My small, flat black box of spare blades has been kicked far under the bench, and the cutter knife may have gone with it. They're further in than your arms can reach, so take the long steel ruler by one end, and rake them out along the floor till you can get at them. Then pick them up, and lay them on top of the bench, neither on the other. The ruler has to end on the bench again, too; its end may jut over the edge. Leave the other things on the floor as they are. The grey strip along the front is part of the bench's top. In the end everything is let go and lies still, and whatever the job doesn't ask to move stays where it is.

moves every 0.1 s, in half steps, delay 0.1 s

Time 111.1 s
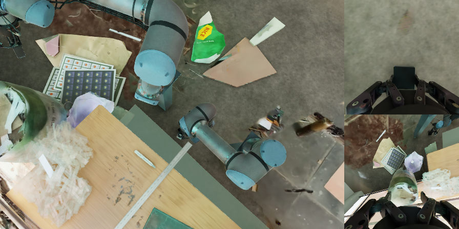C580 R352696349464592484548504413088 L528978305499600494545495411064

L573316595477570508490
L587292591475576509490
L599270583473580511490
L579318560479562509490
L583306548481564511490
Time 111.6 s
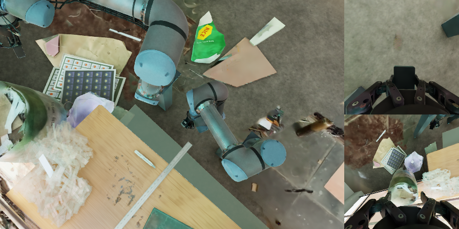C580 R352696349464592484548504413088 L541949317490598483509484402064

L585296537481566511490
L590274526480570513490
L592260515478574514490
L587262504478572514490
L576276495481566515490
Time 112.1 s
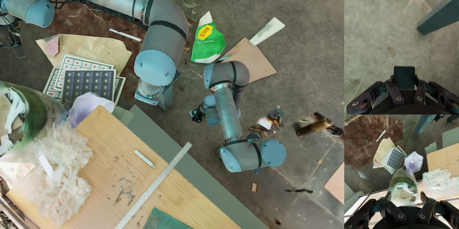C580 R352696349464592484548504413088 L553920320478595479479474406064

L563302489484558513490
L549336487488548511490
L534380489491536508490
L522422493494524506490
L512454497497514502490
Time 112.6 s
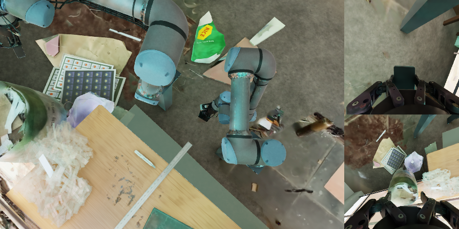C580 R352696349464592484548504413088 L561894318467592479458466416064

L506476501498508501490
L502488503
L501494504
L501496504
L501498504
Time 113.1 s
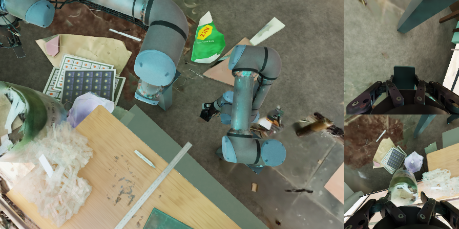C580 R352696349464592484548504413088 L561892318466592479455465418064

hold
hold
L499496503
L495488511501500497490
L490472521498500494490
L482452534497500488490
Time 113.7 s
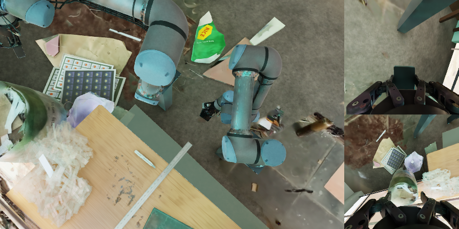C580 R352696349464592484548504413088 L561890319466592480454465418064

L472428545496502483490
L459402554496504479490
L445374558498506475490
L429346555500508471490
L414320548502508467490
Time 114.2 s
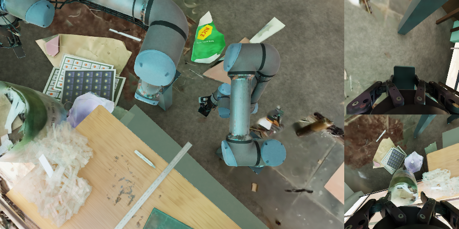C580 R352696349464592484548504413088 L555874328477595479449469420064

L399296532504510466490
L388272512508512466490
L411320500507510474490
L407306480509510474490
L406294457512512475490
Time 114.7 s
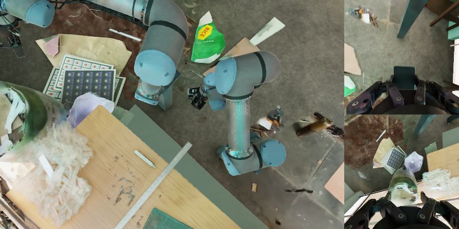C580 R352696349464592484548504413088 L541847331490598482441479422064

L403268430517514474490
L424312437515512480490
L430302417518512481490
L438296397520512484490
L447282374523514484490
